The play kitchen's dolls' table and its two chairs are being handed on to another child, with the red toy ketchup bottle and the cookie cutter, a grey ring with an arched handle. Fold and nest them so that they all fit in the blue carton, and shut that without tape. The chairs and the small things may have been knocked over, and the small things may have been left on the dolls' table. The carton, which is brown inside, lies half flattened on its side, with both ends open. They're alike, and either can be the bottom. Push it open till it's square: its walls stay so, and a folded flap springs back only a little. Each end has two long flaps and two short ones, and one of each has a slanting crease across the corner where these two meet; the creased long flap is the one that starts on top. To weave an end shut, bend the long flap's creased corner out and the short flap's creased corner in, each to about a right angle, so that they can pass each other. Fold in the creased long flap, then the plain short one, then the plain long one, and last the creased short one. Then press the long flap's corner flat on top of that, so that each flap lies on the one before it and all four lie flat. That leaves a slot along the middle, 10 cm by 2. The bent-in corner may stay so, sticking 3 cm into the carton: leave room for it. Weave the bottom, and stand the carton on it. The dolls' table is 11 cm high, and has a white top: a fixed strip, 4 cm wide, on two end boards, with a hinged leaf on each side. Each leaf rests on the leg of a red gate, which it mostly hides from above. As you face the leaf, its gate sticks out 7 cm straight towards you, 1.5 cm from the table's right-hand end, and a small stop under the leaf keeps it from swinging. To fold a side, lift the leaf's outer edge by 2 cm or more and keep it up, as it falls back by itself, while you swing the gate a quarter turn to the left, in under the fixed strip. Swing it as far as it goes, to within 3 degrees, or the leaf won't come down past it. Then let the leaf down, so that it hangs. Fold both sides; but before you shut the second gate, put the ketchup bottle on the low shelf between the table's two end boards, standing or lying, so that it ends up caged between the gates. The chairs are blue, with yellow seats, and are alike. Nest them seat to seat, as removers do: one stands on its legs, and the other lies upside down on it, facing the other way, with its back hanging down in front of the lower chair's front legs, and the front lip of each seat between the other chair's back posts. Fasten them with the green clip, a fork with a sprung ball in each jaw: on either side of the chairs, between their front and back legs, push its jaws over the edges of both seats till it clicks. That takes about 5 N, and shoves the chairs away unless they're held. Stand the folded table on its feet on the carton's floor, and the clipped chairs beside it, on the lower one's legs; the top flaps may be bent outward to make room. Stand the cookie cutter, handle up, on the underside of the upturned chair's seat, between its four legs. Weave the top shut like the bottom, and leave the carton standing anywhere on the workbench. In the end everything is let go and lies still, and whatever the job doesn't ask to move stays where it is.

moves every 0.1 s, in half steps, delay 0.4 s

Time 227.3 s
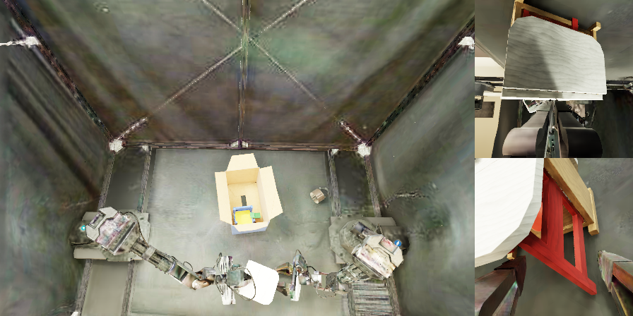C564 R533799268407535510528550582052 L516781265585552505493501600000

L490520499
L488520497
L488520499
L488522501
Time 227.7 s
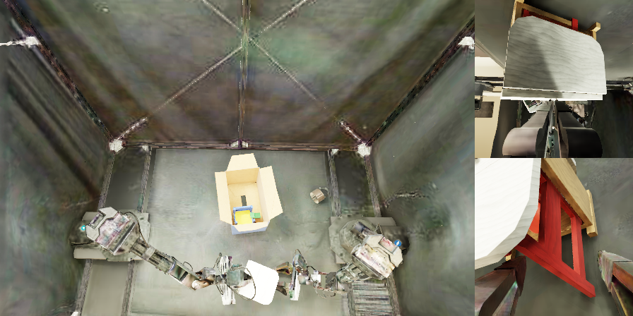C564 R533799268407535511528550582052 L516781265585552506492502600000

L488520499
L488520499
L488522499
R498480500 L488520499
R496462500 L488520499
R496452502 L488522501
R498454504 L488522499
R496462498 L488522499
R495468491 L488520499
R492482477500496500500 L488520499
R488490463500494500500 L488522499
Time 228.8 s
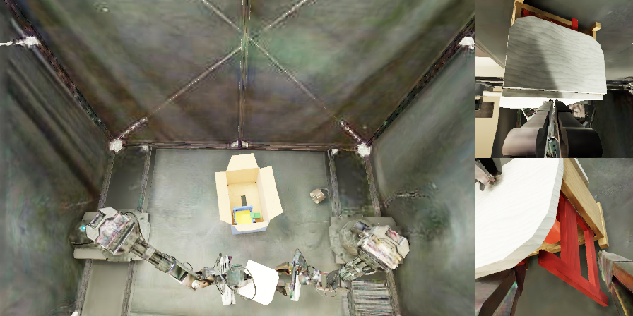C564 R532793268407534511528551582052 L516781265585552506492502600000

R487500456500490500500 L488522499
R485504452500486500500 L488520499
R481508454502486500500 L488522499
R479510455502486498500 L488520499
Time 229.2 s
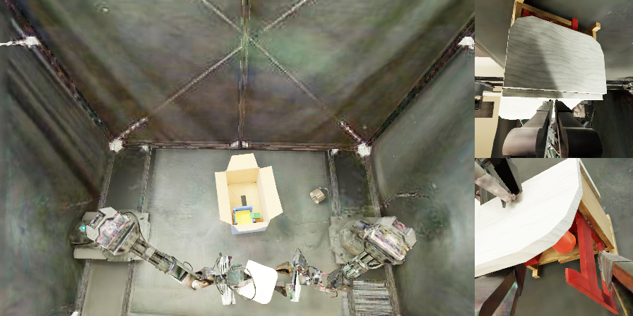C564 R531788267407535511528550582052 L516781265585552506492502600000

R472510463502486498500 L490520499
R467510470502486500500 L488520499
R464510482502490500500 L488522499
R465508490502492500500 L488520499
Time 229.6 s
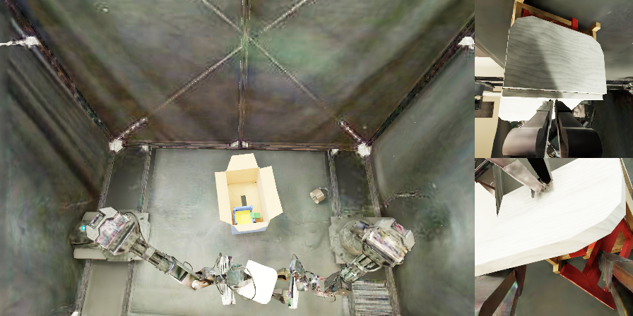C564 R528787260406534505523551583052 L516781265585552506492502600000

R468510497500492498500 L488520499
R470508497500494500500 L488520499
R474508499500494500500 L488520499
R476506499 L488520499
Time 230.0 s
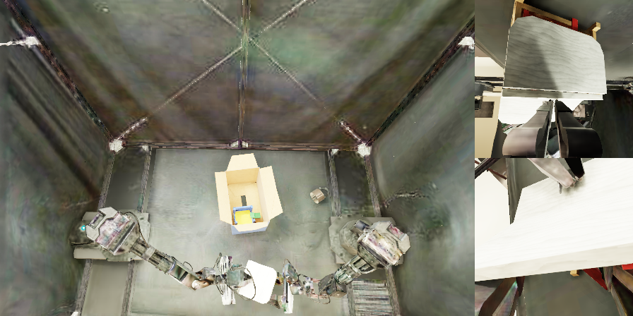C564 R522788256406534499517550585052 L516781265585552506492502600000

R502508498 L488520499
R521506496 L488522499
R537508496 L490520501
R551514491 L488520499
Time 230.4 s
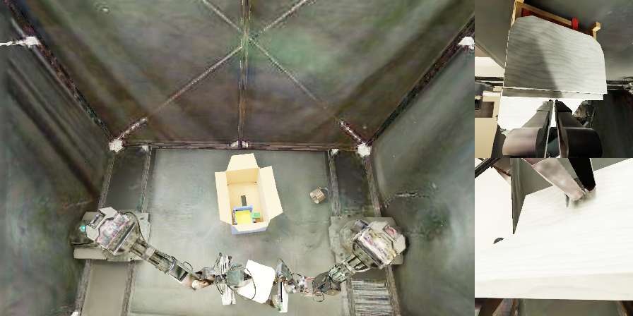C564 R518789255406535495514550585052 L516781265585552506492502600000

R550524487 L490520499
R544532487 L490520501
R533546491 L488520499
R527554495 L490520499
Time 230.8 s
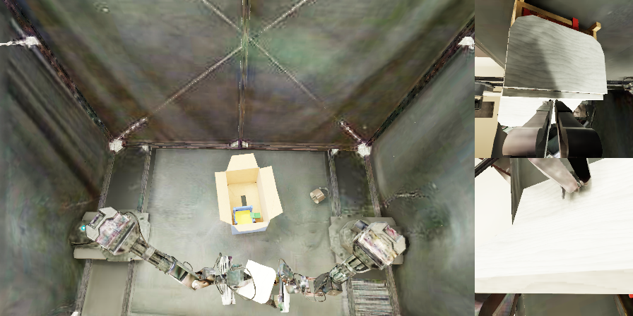C564 R521790255406534496514550585052 L516781265585552506493502600000

R518540498 L490520501
R523526492 L488520499
R531518489 L488518499
R535518488 L488520499
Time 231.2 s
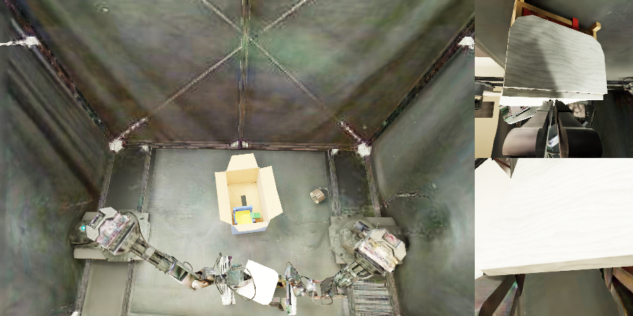C564 R527794253406534495514552584052 L516781265585552506493502600000

R533516491 L488520499
R529512495 L490518499
R526510497 L488520499
R526510497 L488520499
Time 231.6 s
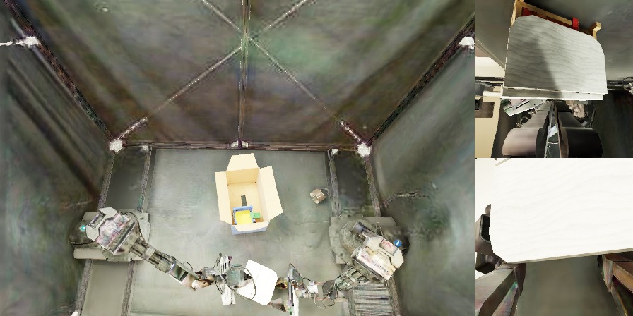C564 R530798252406534495514551585052 L516781265585552506493502600000

R525508495 L488520499
R525508495 L488520499
R516506500 L490520501
R512508501 L488520499
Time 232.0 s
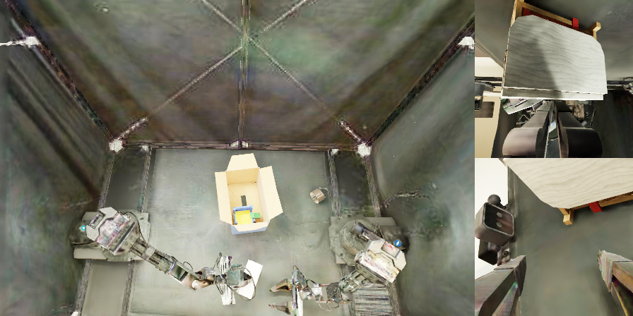C564 R533798250406534495514551585052 L516781265585552506493502600000

R510506503 L490518499
R510508501 L488520499
R508508503 L490520499
R508506501 L488520499
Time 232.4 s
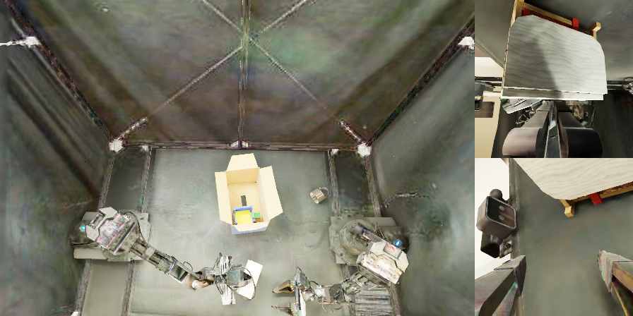C564 R535798249406534495514551585052 L516781265585552506493502600000

R508508501 L488520499
R506506501 L488520499
R502502500 L490518499
L488520499
L490520501
L490520501
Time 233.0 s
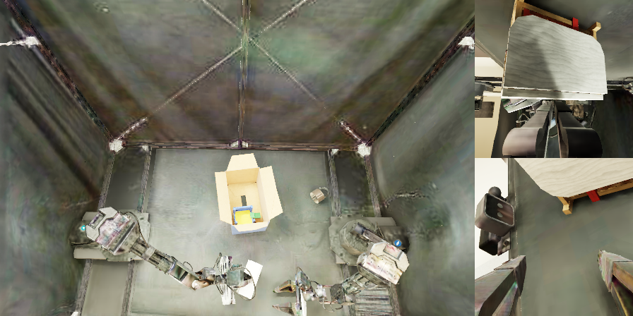C564 R536799249406534495514551585052 L516781265585552506493502600000

L490518499
L488520499
L490520501
L488520499
R498478504511488493500 L488498499
R495458508520478486500 L490474499
R489436511520470484500 L490454503502502502500
R488430515518468484500 L492434503502504496500
R490434515516464486500 L491428511511514489500
R493434513513462487500 L484434520518524486500
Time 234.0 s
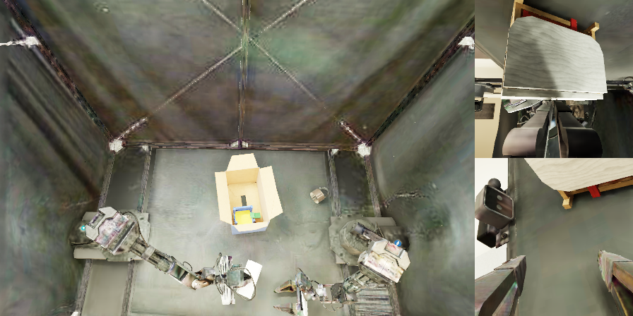C564 R537798249408538492511546588052 L515781265584554506493500600000

R486436517513462487500 L477444530524530484500
R482440518516462486500 L476444536526532483500
R472444519516464484500 L468446539526534485500
R466446520518466484500 L460450538525536489500
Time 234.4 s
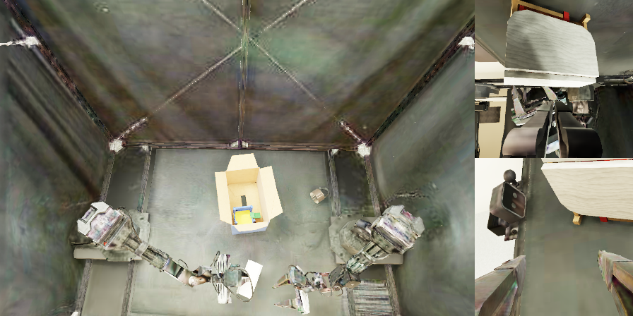C564 R535787252415548479496534594052 L513775266584554503500495600000

R460450516515468488500 L453456549525532493500
R463456512513470489500 L450462557524528497500
R466460502507476493500 L459470550518520498500
R468468503507480493500 L458470552518518500500
